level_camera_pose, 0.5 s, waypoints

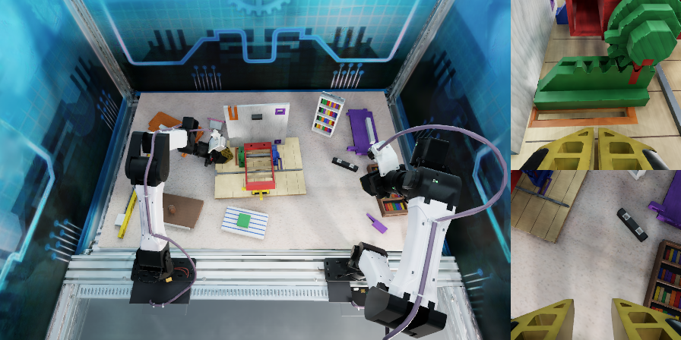R 299 688 349, -24 81 53, 91 0 42, 22. L -118 919 565, 89 45 -2, 0 -4 -100, 0. Camera 942, -2 88 48, 100 2 0
R575672337476581553591500542022 L471730391589545498500496400000

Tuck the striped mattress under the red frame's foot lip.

R575672337476581553591500542023 L471730391587550499499500400000
